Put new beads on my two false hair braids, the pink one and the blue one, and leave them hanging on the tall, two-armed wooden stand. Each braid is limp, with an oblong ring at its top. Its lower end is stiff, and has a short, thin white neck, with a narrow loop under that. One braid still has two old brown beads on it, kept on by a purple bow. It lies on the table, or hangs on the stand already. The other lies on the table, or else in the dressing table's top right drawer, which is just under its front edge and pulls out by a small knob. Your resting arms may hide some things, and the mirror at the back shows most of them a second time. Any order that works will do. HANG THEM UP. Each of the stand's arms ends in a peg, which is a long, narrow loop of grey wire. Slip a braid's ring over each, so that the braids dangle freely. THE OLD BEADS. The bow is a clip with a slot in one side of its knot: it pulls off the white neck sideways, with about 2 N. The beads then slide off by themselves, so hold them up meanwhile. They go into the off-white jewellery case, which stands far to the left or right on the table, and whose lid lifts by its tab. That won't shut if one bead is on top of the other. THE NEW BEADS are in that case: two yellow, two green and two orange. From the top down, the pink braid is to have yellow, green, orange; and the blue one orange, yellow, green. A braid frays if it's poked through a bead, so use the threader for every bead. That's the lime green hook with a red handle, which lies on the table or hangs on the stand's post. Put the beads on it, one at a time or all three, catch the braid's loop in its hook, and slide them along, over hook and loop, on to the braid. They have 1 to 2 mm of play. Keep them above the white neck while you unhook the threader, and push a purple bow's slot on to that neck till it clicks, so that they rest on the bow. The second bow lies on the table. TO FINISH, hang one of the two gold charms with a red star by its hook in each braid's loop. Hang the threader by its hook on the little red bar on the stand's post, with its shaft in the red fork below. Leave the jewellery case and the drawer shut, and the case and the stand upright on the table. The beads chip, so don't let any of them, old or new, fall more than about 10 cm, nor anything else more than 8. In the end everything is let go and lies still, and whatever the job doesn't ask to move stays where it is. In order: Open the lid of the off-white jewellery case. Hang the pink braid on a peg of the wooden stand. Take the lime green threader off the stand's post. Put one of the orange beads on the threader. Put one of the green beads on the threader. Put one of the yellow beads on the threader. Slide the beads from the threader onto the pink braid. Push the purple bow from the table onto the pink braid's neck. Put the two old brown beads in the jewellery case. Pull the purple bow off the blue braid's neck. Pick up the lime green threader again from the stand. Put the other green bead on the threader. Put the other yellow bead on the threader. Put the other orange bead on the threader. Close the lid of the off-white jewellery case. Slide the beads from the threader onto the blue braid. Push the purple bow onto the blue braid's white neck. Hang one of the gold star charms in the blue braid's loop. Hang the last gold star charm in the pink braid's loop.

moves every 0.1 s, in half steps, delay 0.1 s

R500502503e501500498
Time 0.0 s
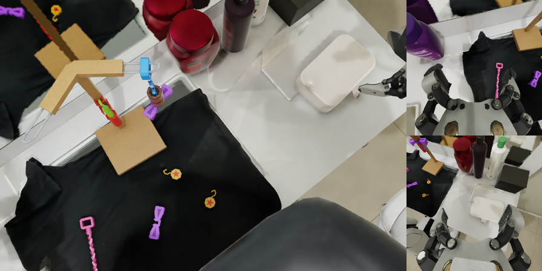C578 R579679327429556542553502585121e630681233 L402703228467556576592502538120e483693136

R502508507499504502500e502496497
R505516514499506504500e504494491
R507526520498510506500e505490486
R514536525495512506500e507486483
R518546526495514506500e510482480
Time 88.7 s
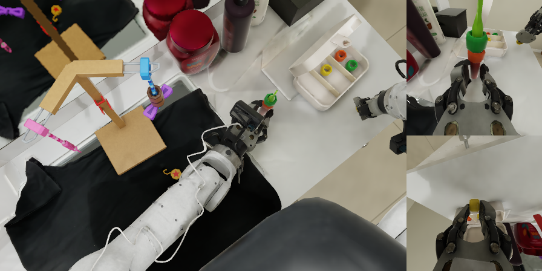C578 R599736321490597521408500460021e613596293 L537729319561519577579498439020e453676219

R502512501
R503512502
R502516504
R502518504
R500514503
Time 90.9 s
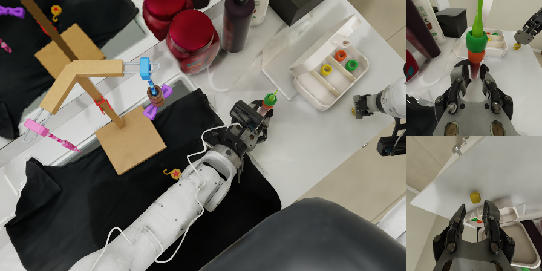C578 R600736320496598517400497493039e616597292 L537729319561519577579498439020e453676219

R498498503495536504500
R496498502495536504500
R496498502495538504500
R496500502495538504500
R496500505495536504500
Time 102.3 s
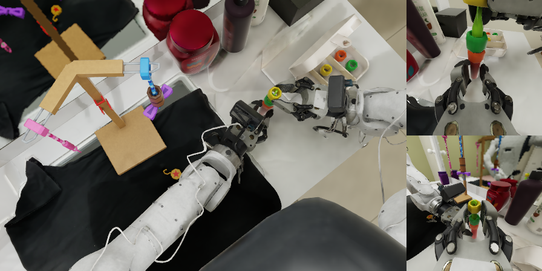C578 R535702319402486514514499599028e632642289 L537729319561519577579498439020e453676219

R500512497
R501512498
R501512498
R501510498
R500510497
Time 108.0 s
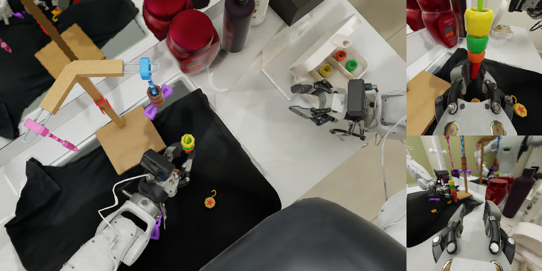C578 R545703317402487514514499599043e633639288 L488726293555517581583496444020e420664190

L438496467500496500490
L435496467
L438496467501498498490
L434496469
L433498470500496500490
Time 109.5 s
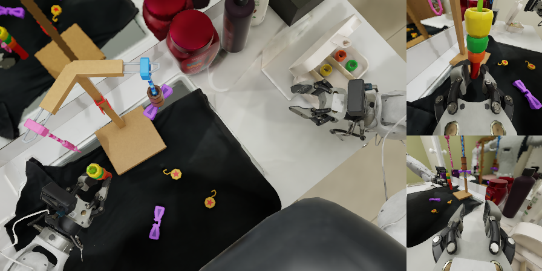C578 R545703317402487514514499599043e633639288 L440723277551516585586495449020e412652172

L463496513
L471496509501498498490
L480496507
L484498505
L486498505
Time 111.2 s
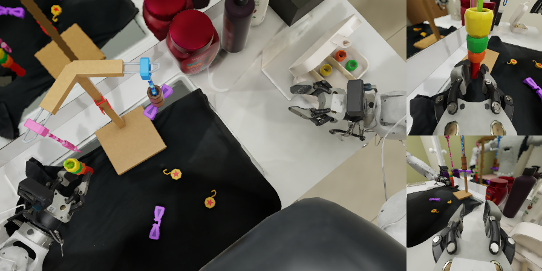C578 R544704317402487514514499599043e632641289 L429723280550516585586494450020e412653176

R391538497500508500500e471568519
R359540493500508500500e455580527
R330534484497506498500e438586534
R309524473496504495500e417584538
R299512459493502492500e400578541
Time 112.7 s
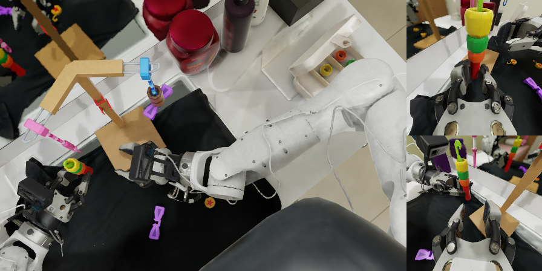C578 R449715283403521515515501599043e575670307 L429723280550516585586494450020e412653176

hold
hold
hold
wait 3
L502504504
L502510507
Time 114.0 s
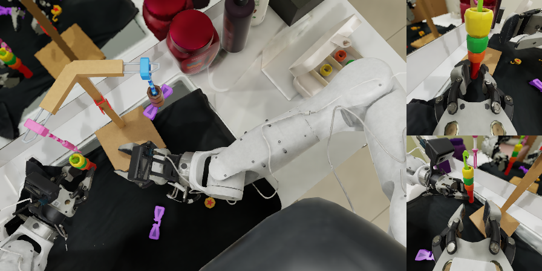C578 R448715284403521515516501599043e575670307 L430726283550517585587495450020e413656179

L510510517
L510506517
L510504517
L508502516
L508502513
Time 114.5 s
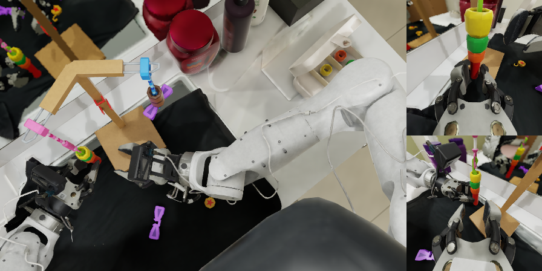C578 R448715284403521515516501599043e575670307 L433728288550517585587495450020e415658182

R489506502 L504506505
R480514503 L500510500
R483512503 L498510499
R484514501 L500508497
R479514502 L499508494
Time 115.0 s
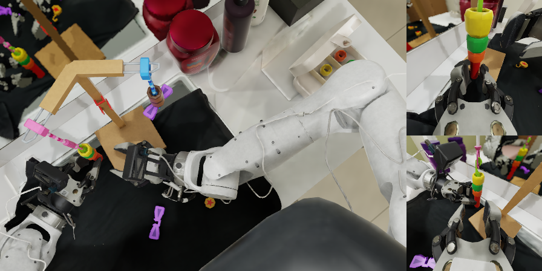C578 R445717284403521515516500599043e572671306 L433729289549517585587496451020e415659184

R475516504 L499510494
R479516505 L499510494
R480514503 L500508493
R482512501 L500506493
R482510501 L499506492
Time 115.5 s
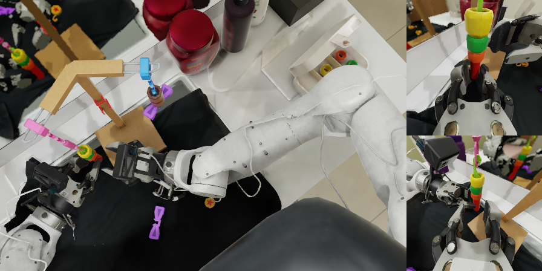C578 R440720285403521515516500599043e567673304 L433730289549517585587496451020e416659184

R483510503 L499506492
R486510502 L500508493
R487508501 L499506494
R487506501 L499506494
R488504499 L501506496
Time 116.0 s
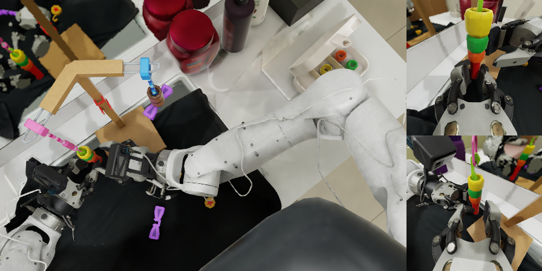C578 R435721286403521515516500599043e564674303 L432730288549517585587496451020e415659184

R490504500 L501506496
R492504501 L500504497
R492504501
R493504500
R493504500
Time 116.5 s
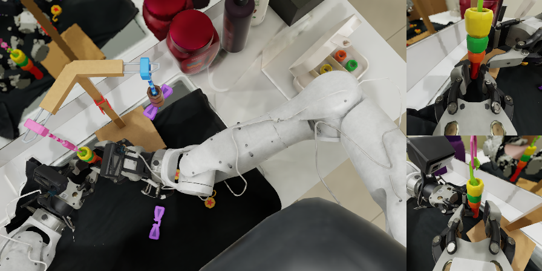C578 R433722286403521515516500599043e561674302 L432730288549517585587495451020e416659184

R496504499
R494502501
R494502501
R493502500
R492502501
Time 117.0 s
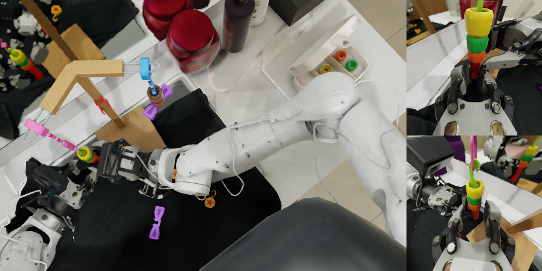C578 R431722287403521515516500599043e560674302 L432731288549517585587495451020e416659184

R492502501
R492502501
R492500501
R494500501
hold
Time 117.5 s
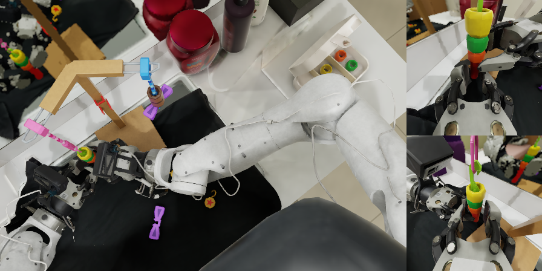C578 R429722287403521515516500599043e559675301 L432731288549517585587495451020e416659184

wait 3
R502500501
R504500501
R503500502500500500460
R502500501500500500460
R503500500500500500470
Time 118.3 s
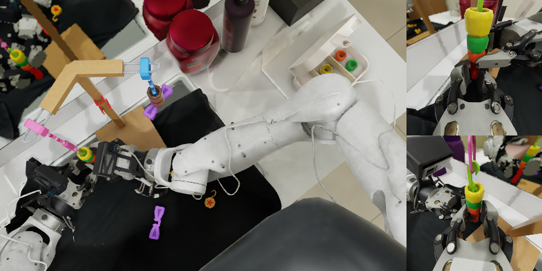C578 R429722287403521515516500599030e559674301 L432731288549517585587495451020e416659184

R503502500500500500471
R501502498500500500471
hold
R501490498
R500478500
R500478500
R500476500
R500472500
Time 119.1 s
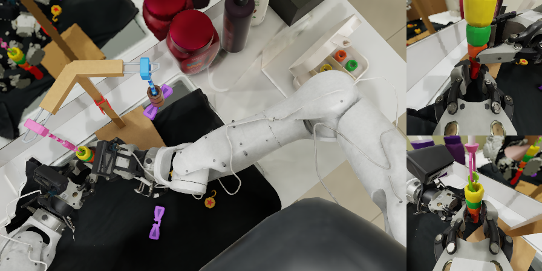C578 R430719287403521515516500599030e559673302 L433731288549517585587495451020e416659184

R498468499
R498468499
R498468499
R500466500
R500466500
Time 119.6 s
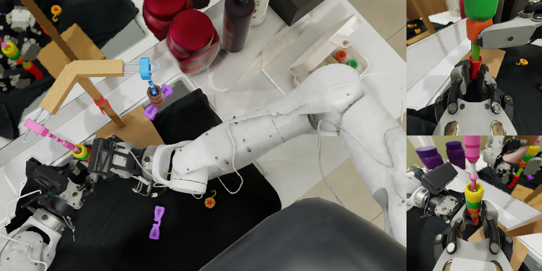C578 R430712287403521515516500599030e560670304 L433731288549517585587495451020e416659184

R498466499
R499468502
R499466502
R499466502
R499466502
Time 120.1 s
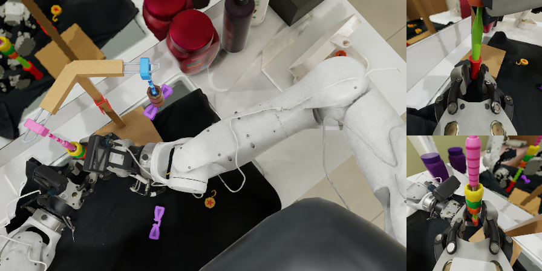C578 R430705287404522515516501599030e561667306 L432730288549517585587495451020e416659184

R496458502
R496456499
R499466502
R499466502
R499466502
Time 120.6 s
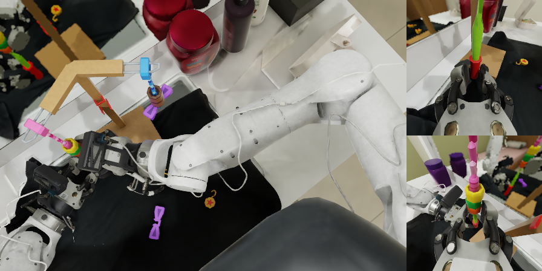C578 R430697287403521515516501599030e561663308 L432731288549517585587495451020e416659184

R500466503
R500466503
R498466503
R498466503
R499466502
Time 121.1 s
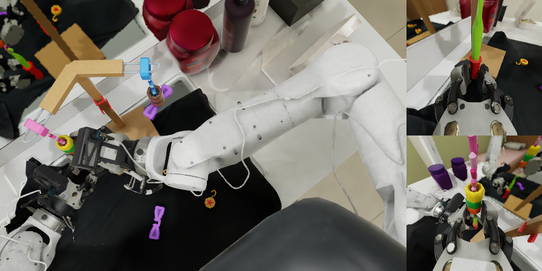C578 R430690287403521515515501599030e561660310 L432731288549517585587495451020e416659184

R499466502
R499476502
R500488503
hold
hold
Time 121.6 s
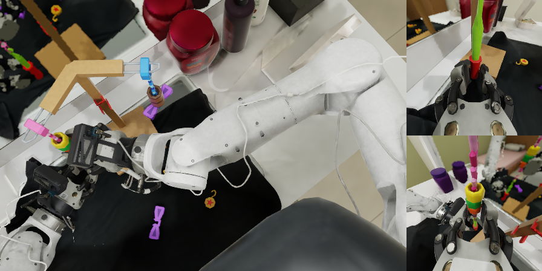C578 R429685287403521515515501599030e561658311 L432731288549517585587495451020e416659184

hold
L500500500500500500525
L500500500500500500525
L500498500500500500520
hold
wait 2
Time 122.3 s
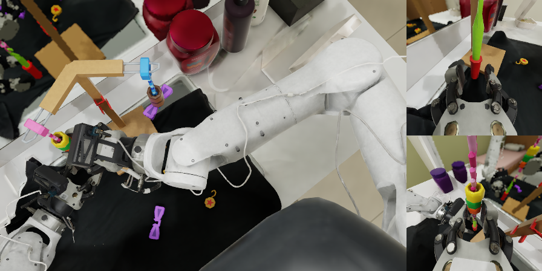C578 R429685287403521515516501599030e561658311 L432731287549518585587495451043e415659183

hold
L493496490
L487494478
L492494457496498502500
L504494444492496504500
L525496442489494505500
L542496449486492505500
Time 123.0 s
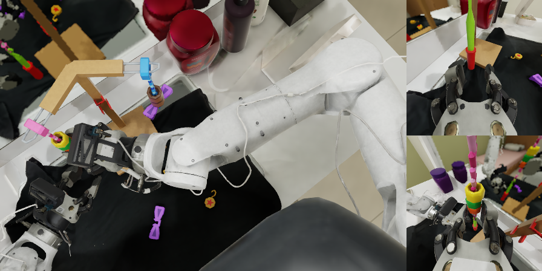C578 R429685287403521515516501599030e561658311 L431730278546522586588496453043e413654175

L553496452486490505500
L553494452486490505500
L556496451485492504500
L554496453486492505500
L554498453486490505500
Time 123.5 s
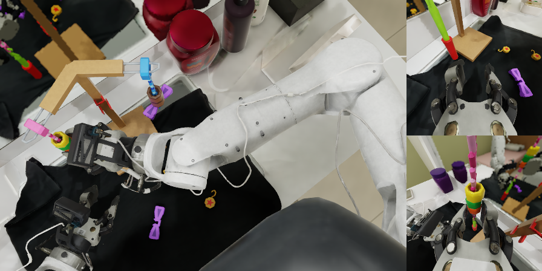C578 R429685287403521515516501599030e561658311 L443730266536536586593496462043e411647161

L554498450486490505500
L556498451485492504500
L556500451485492504500
L556500451486490505500
L552500453486490505500
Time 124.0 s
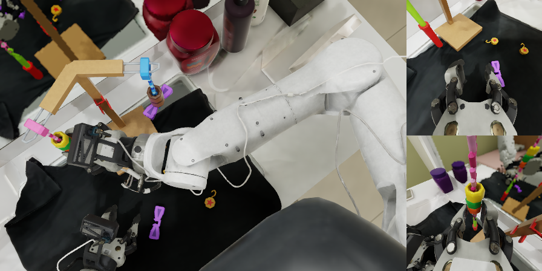C578 R429685287403521515516501599030e561658311 L455730255525549583596498472043e412643152

L537500470489496502500
L529500477492496501500
L522500477493494502500
L529500474494496501500
L523502479494498501500
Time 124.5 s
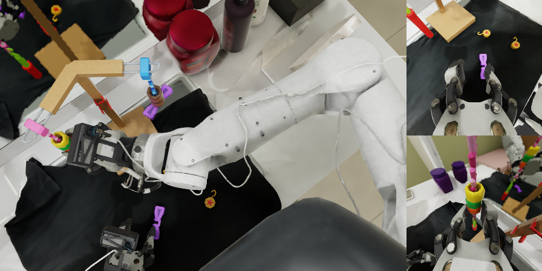C578 R429685287403521515516501599030e561658311 L463730247518557580598499478043e413643149

L519502484494498501500
L512502487
L514502488497498500500
L511502488496498502500
L513500489
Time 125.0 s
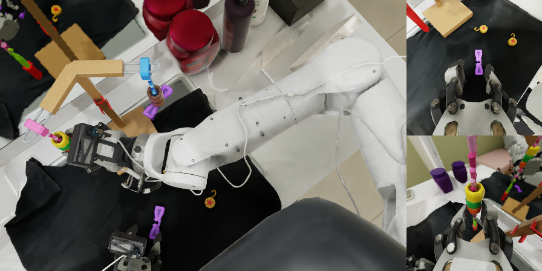C578 R429685287403521515516501599030e561658311 L466730244516560579598500480043e413643149

L513500489497500500500
L512502491
L508502496
L504502498
hold
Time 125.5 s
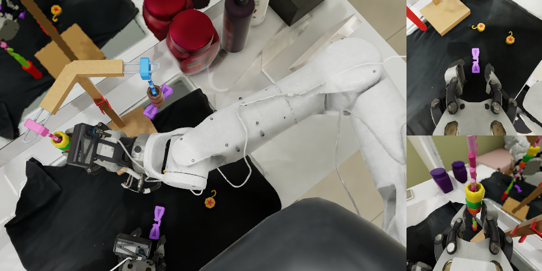C578 R429685287403521515516501599030e561658311 L468730242515561578598500480043e413644149

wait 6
L501510498
L501522498
L500540497
L500548497
L500534497
L498524499
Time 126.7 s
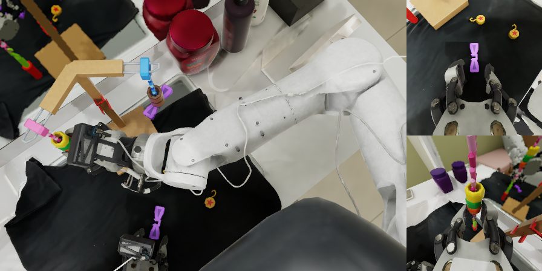C578 R429685287403521515516501599030e561658311 L468738242516561578598500480043e413648152

L497522500
L497516500500498500460
L496504502500498500460
L498504499497500500470
L498504499497500500479
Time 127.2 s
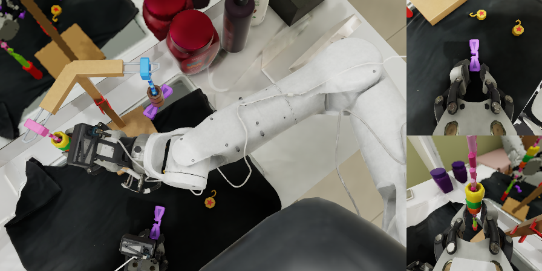C578 R429685287403521515516501599030e561658311 L468741242515561578598500480022e413650154

L498502499498500499479
L498502499498500499479
L498490499
L498478499
L499468502
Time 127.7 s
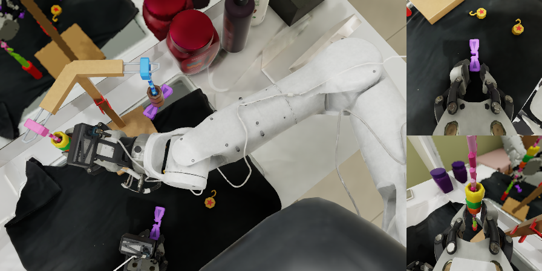C578 R429685287403521515516501599030e561658311 L468740242516562577598500480022e413649153

L500464503
L500476503
L502488504
L500494503
L500494503
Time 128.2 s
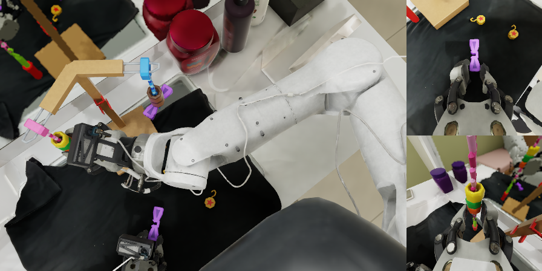C578 R429685287403521515516501599030e561658311 L468735242516562577598500480022e413646151

L500496503
L500496503
L500496503
L500496503
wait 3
L498500503e499500502
L487500511499504502490e496492505
L472498521499508502490e494482508
L452496532498512503490e491470508
L434488539499514504490e490462510
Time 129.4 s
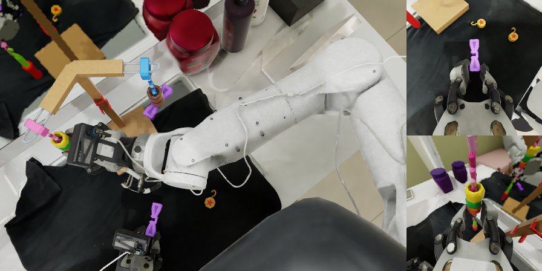C578 R429685287403521515516501599030e561658311 L466734245520562576597499476022e412643152

L420474548499514504490e491454508
L410458551498514506490e492450507
L405440555501514506490e495448504
L404424553502514504490e498446499
L404410549502514504490e501448496
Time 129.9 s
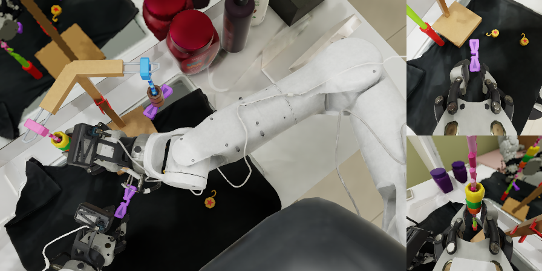C578 R429685287403521515516501599030e561658311 L448724256531564571592499461022e410632153

L409398542505512504490e503450492
L421394534508510503490e505456489
L434400526508510503490e507462488
L447412518505508504490e507470490
L460430510503506502490e506478492
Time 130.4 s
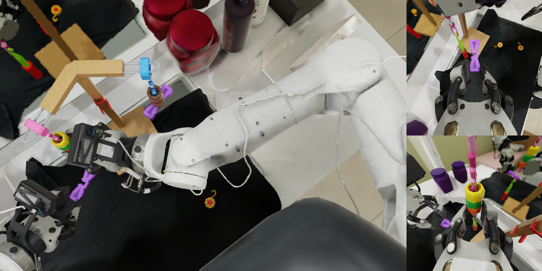C578 R429685287403521515516501599030e561658311 L431700264539561569587501450021e411621152

L475458507e505486494
L486484502e502494497
L496500499
L497502498
hold
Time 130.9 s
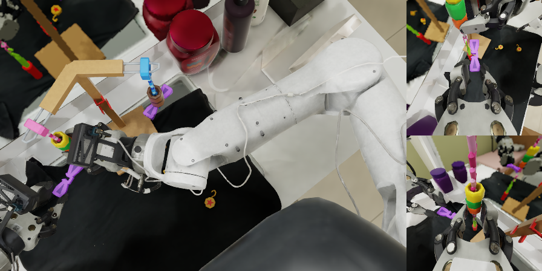C578 R429685287403521515516501599030e561658311 L427692265540560569586502448021e412618151

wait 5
L505500514
L513500527
L522500541
L525500551
L520500550
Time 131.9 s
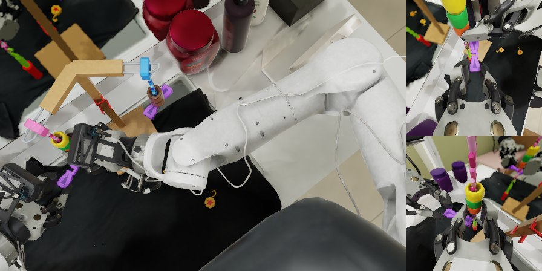C578 R429685287403521515516501599030e561658311 L429692271540560569586502449021e411617157

L514500545
L498500536
L487500525
L480500517
L482498514
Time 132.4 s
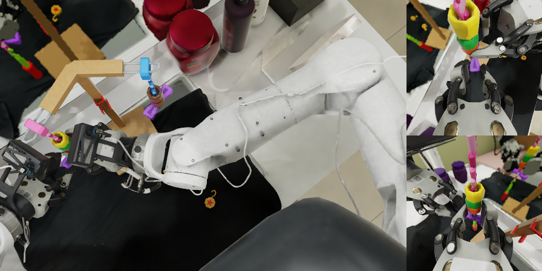C578 R429685287403521515516501599030e561658311 L429692280540561569586502449021e410615166

L487498511
L487498511
L488498509
L492498507
L498498503
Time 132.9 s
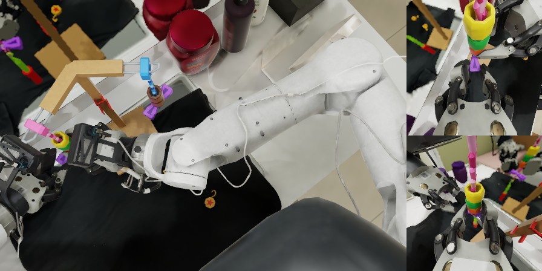C578 R429685287403521515516501599030e561658311 L427692281541561568585501448021e409615169

L503498500
hold
L505498496
L508498496
L508500496
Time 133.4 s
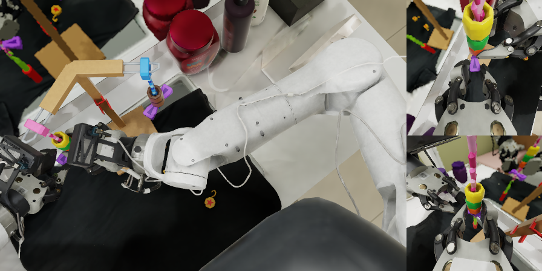C578 R429685287403521515516501599030e561658311 L428692281540560569586502449021e409615168

L506500499
hold
hold
hold
hold
